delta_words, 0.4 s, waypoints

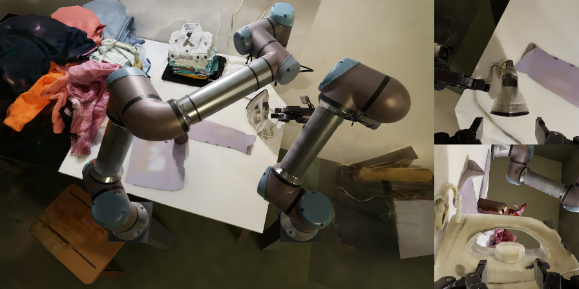R 250 950 663, -99 -12 3, 11 -97 -20, 60. L 185 775 684, 0 100 0, -99 0 -14, 65. Camera 1053, -2 88 47, 100 2 0

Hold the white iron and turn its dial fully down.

R right 4 up 1 tipright 1 open 1 L left 1 up 10 away 1 tipaway 0 open 1
